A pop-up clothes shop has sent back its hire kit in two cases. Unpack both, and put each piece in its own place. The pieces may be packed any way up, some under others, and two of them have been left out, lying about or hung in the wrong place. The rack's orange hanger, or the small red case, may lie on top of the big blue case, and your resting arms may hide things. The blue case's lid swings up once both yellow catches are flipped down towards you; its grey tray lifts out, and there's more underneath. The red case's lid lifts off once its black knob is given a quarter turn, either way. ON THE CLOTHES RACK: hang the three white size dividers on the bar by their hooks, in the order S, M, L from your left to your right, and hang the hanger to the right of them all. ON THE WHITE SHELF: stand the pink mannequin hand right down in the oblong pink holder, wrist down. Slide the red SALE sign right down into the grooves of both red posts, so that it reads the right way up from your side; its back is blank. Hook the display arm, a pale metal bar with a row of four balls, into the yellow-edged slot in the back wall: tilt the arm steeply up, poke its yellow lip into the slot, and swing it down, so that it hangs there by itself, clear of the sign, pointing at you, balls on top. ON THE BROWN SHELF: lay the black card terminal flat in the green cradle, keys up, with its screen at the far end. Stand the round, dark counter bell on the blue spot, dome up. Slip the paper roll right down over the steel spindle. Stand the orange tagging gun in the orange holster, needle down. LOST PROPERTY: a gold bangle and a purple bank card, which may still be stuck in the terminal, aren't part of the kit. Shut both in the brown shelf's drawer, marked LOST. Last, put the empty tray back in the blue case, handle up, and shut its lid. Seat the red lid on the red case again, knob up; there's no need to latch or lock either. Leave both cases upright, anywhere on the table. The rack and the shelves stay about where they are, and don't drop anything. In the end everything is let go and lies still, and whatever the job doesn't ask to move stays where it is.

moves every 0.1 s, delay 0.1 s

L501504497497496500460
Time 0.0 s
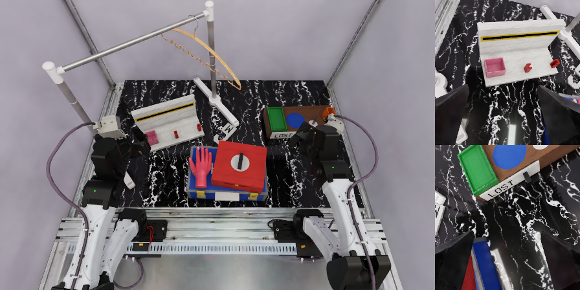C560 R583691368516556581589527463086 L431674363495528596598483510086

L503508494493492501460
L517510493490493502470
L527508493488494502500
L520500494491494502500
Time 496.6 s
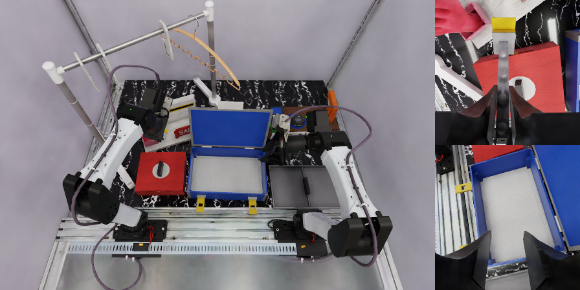C560 R539681349411542516524514596040 L446695375498590544598512481014

R499498500 L506516521496471492490
R499498500 L507518521495471492490
R499498500 L508519520495471493490
R499498500 L507519519495472494490
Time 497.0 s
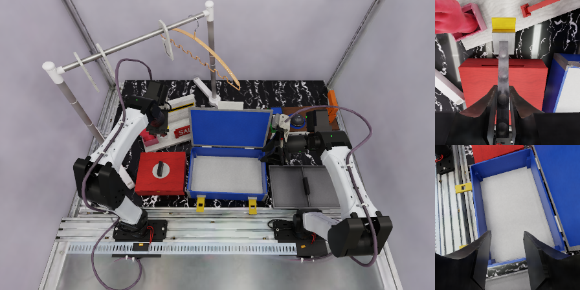C560 R539681349411542516524514596040 L449699382495592539600503506014

R499498500 L506519518495473495490
R499498500 L503516516494477497490
L499514514494481499490
L494508516495487501490
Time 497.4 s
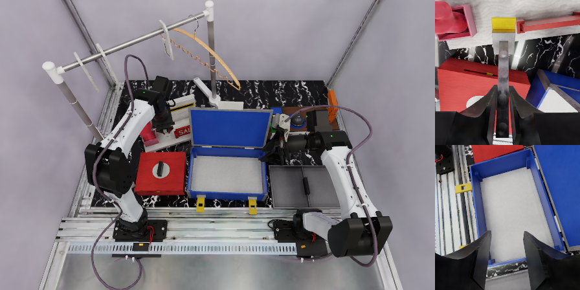C560 R539681349411542516524514596040 L452702388494594535597497525014

L491505515496491502490
L489502514496494502490
L490502511496496503490
L492505506496497503490
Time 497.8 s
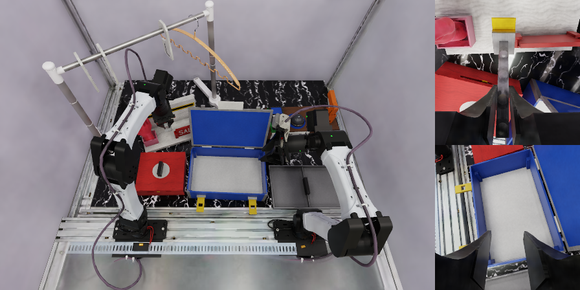C560 R539681349411542516524514596040 L451701395492594534594496533014

L493506503496498503490
L494507503496499503490
L493505505497499502490
L493505507498499502490
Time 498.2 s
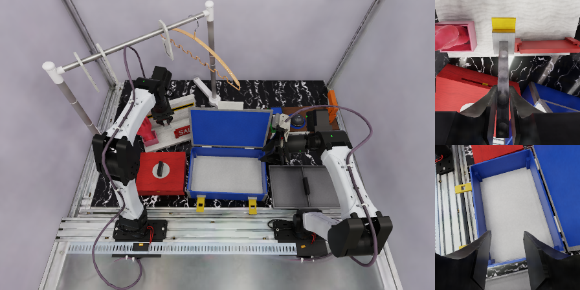C560 R539681349411542516524514596040 L450701397492594533594496534014

L494505506498499502490
L495506504497499502490
L497507502497500502490
L497508499496500503490
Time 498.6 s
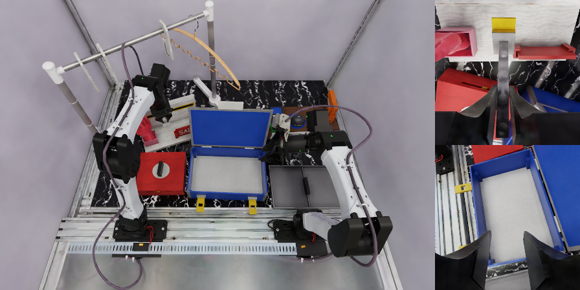C560 R539681349411542516524514596040 L449700399491593535594496535014

L496509497496500503490
L497508498496500503490
L497509498497500502490
L497508498497500502490
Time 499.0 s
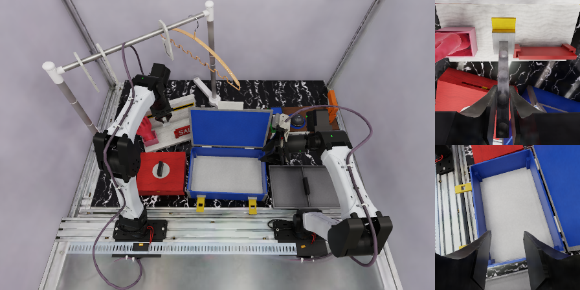C560 R539681349411542516524514596040 L449701399491594533594497535014

L497505498
L497503498
L497503499
L498503499
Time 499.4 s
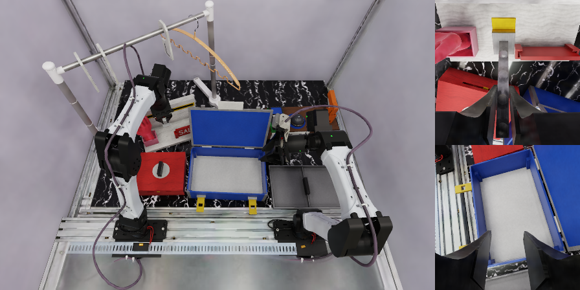C560 R539681349411542516524514596040 L449702399490594532594498535014

L499502499
hold
hold
hold
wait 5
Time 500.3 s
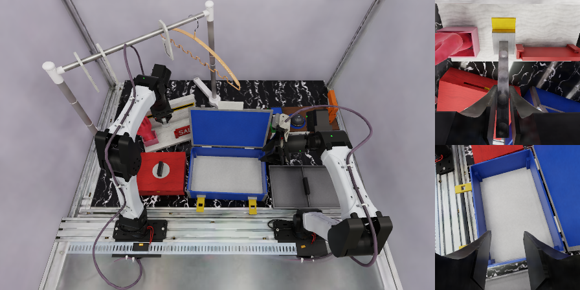C560 R539681349411542516524514596040 L448702399490594532594499535014

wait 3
L499499501
L498498502
L498497504
L498496505
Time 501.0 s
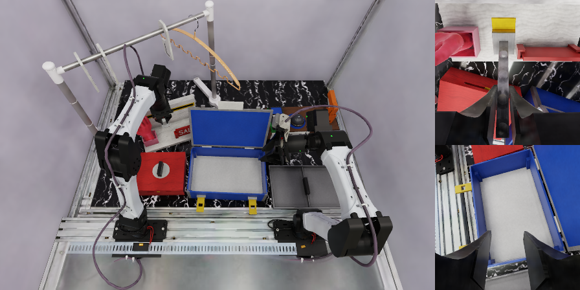C560 R539681349411542516524514596040 L448702398489594531594499535014

L499495507
L500492510
L501490510
L502491508
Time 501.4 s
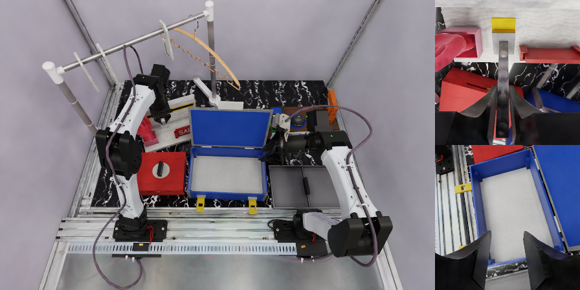C560 R539681349411542516524513596040 L447703400489595530593500536014

L502493505
L502493504
L502493504
L502493504
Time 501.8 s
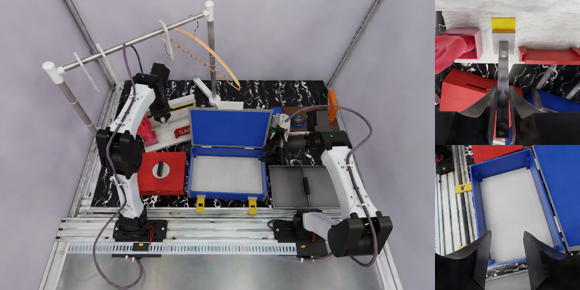C560 R539681349411542516524514596040 L447702400489595530594500535014

L502494504
L502496503
L501499502
L501500500
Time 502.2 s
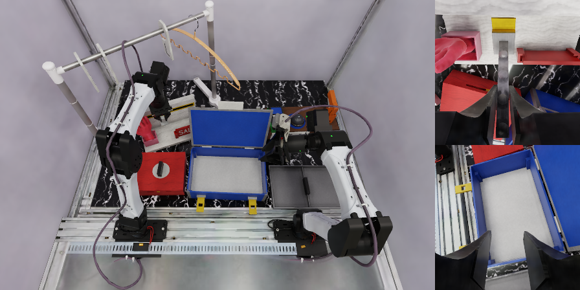C560 R539681349411542516524514596040 L447701401489594532594499535014

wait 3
L500500501
L499499502
L499499503
L498498505
L498497505
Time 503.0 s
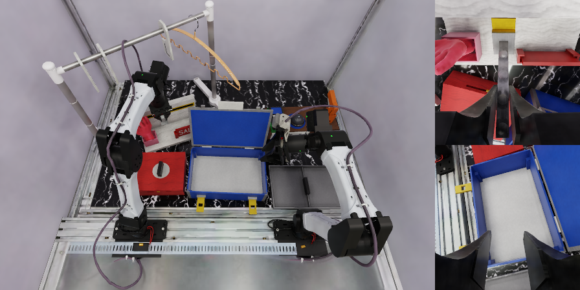C560 R539681349411542516524514596040 L447701402489594531594499535014

L498497506
L498497505
L498497505
L498498505
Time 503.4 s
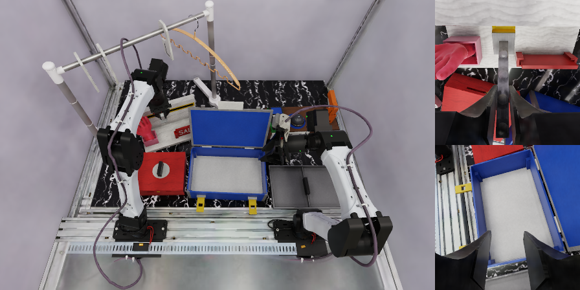C560 R539681349411542516524514596040 L446700404489594532594499535014

L498497506
L499498504
L500499502
hold
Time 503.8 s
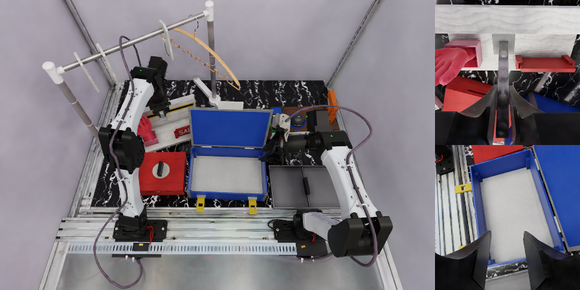C560 R539681349411542516524514596040 L446699405489594532594499535014

hold
hold
hold
hold
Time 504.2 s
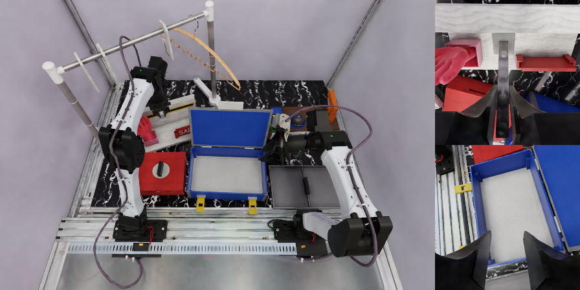C560 R539681349411542516524514596040 L446699405489594531594499535014

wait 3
L499498506504500501490
L497496512507499501490
L498496514511499502490
L498497514515498503490
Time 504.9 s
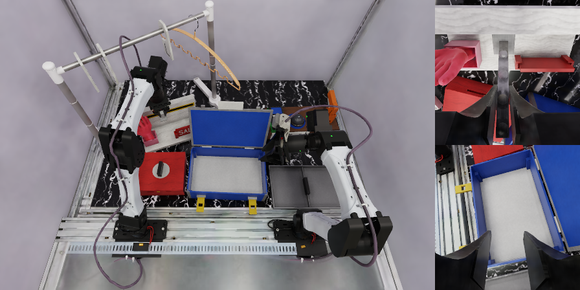C560 R539681349411542516524514596040 L446699406490594533594498535014

L498497510517498505490
L498494509519498506490
L497494510520497507490
L497493510520497507490
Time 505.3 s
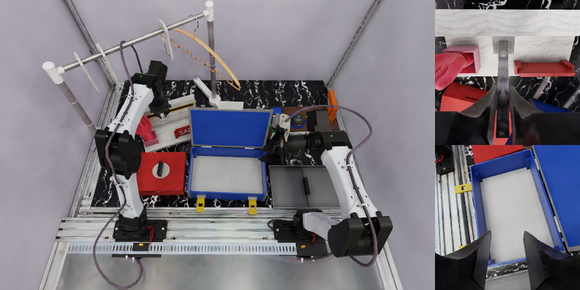C560 R539681349411542516524514596040 L446701405488591541594497534014

L497493510521496507490
L497492511521496507490
L497492511523496507490
L497492510523496506490
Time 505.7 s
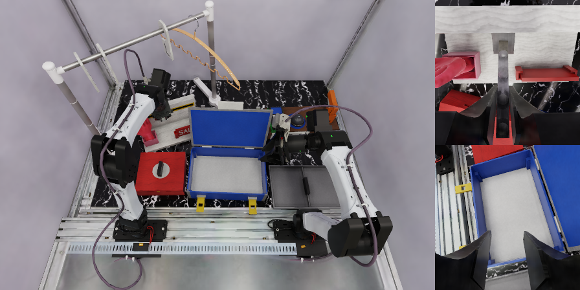C560 R539681349411542516524514596040 L446703404484585551594498533014

L498492509524496506490
L500490508524496506490
L502490506523497505490
L502490504521497505490
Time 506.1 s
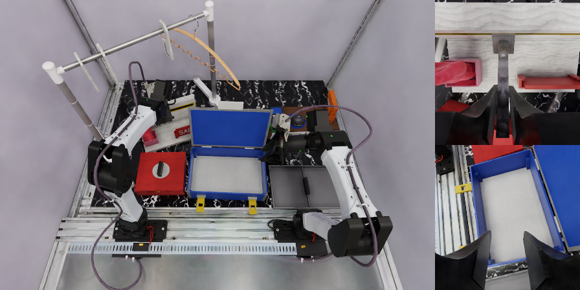C560 R539681349411542516524514596040 L446707404479576561594499534014

L500489505518497504490
L500489504514498503490
L499490502511498502490
L499492499508499502490
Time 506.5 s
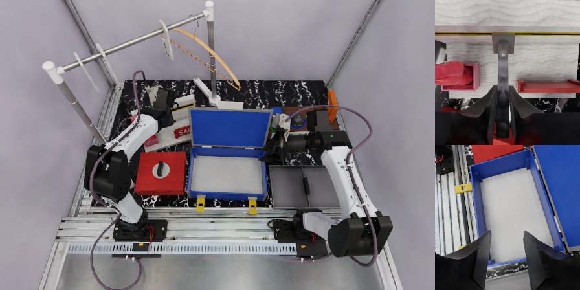C560 R539681349411542516524514596040 L446708403477571567594499534014

L499493497507499502490
L500494496506499502490
L500494497506499502490
L500493497506499502490
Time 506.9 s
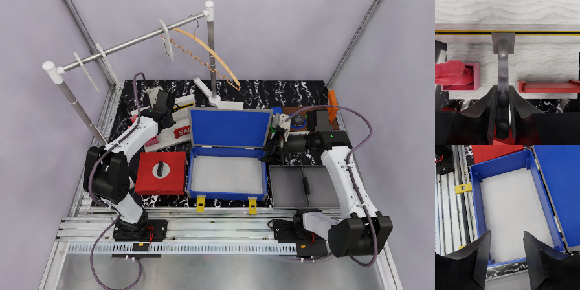C560 R539681349411542516524514596040 L446708403476570568594499534014

L499494497505499502490
L499493497505499502490
L499493498505499501490
L499493498505499501490
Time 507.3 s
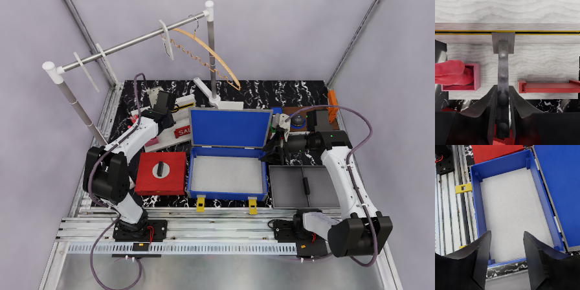C560 R539681349411542516524514596040 L446708402476569568594499534014

L499493498504499501490
L500495501503499501490
L500497502
L500499503
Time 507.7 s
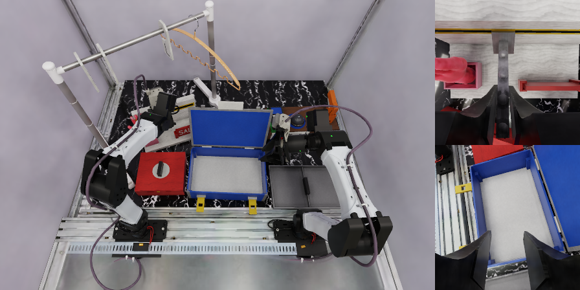C560 R539681349411542516524514596040 L446707401475567570594499534014

L499499503
L499499502
L499499502
L500499502
L500499502
L499499502
L500499502
L500499502
L500499502
L500499502
L500499502
L500499502
L500499502
L500499502
L500499502
L500495507508499500490
L501492513514499501490
L501493512519499502490
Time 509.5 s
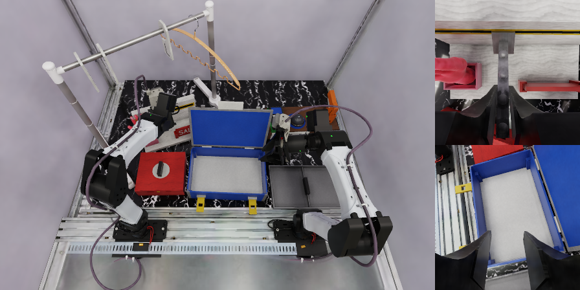C560 R539681349411542516524513596040 L446708402474565572594499535014

L502491509521499503490
L503491505521500504490
L503491504520500504490
L502492503519500504490
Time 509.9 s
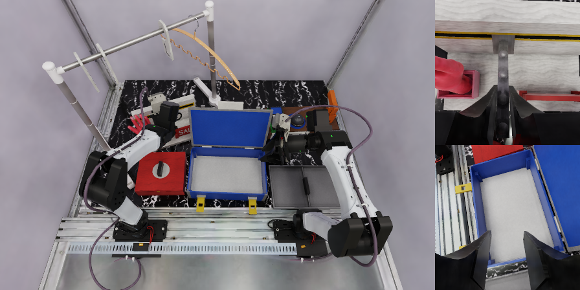C560 R539681349411542516524513596040 L446711403470552580593498536014

L502492503518501503490
L502491503517501503490
L502491503517501503490
L502491503516500503490
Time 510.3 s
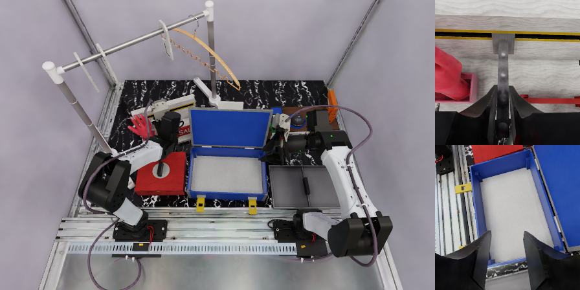C560 R539681349411542516524513596040 L446713402469540586594498535014

L502492503516500503490
L503493504515500503490
L503494505515500503490
L503494504515500503490
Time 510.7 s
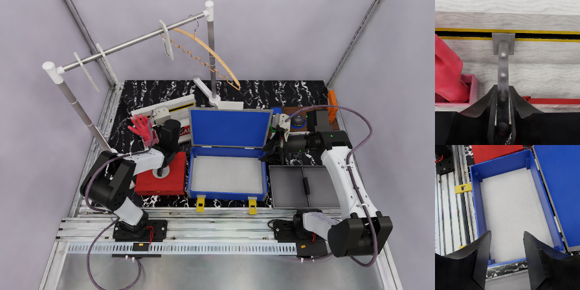C560 R539681349411542516524513596040 L446714402467529590594498535014

L502493504515500502490
L502493504514501502490
L502493503513501502490
L502495503513501502490
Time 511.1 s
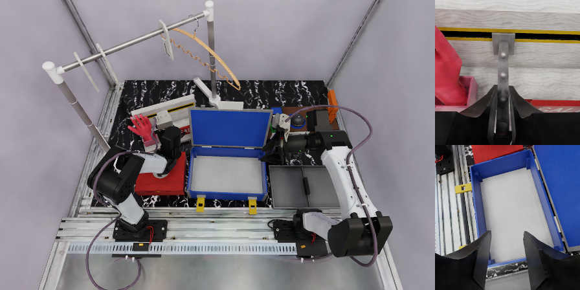C560 R539681349411542516524513596040 L446716402467519592594498534014

L502496502512501503490
L502498501509501502490
L502499500506501502490
L502500500503501502490
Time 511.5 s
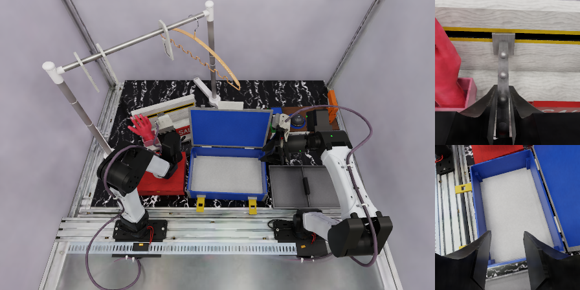C560 R539681349411542516524513596040 L445717402466511593594497535014

L502503499501502502490
L502505499
L502507498499502502490
L503506499498502502490
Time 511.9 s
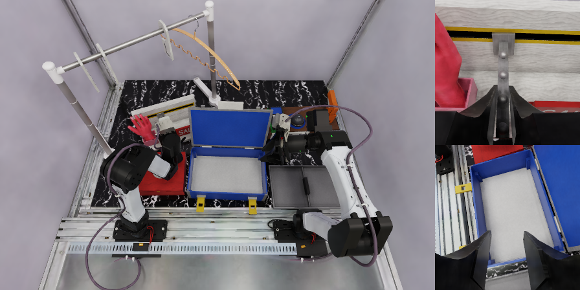C560 R539681349411542516524513596040 L445717402465509593594497535014

L503506499498502502490
L503506499498503502490
L503506499498503502490
L504506499497503502490
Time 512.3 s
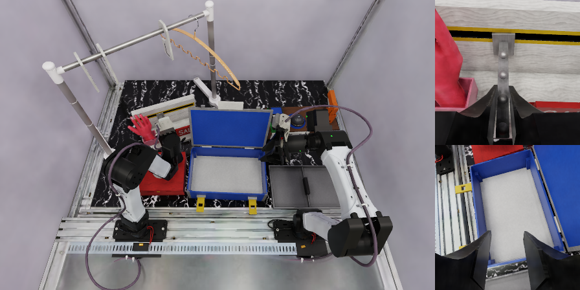C560 R539681349411542516524513596040 L445718402464508593593497536014

L504505499497503502490
L504506499497503502490
L503505499497503502490
L503505499498503501490
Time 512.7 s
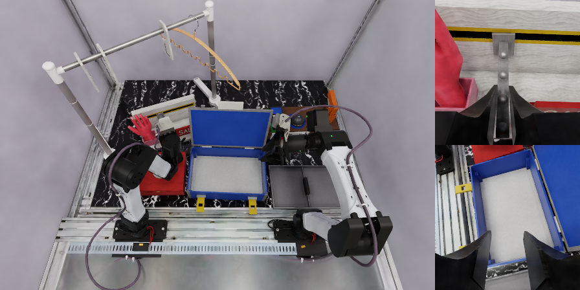C560 R539681349411542516524513596040 L445718402464508593593498536014

L503505499498503501490
L503505499498502501490
L503504500
L503503500
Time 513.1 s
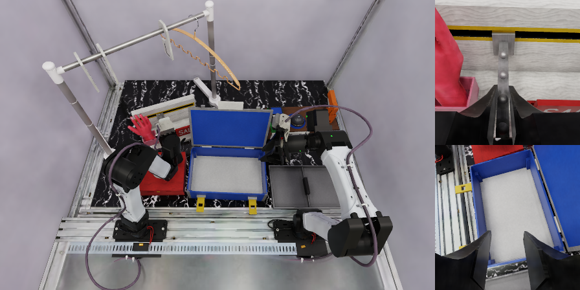C560 R539681349411542516524513596040 L445718402465508593594499535014

L502503500
L501503500
L500503500
L500503500
L500503500
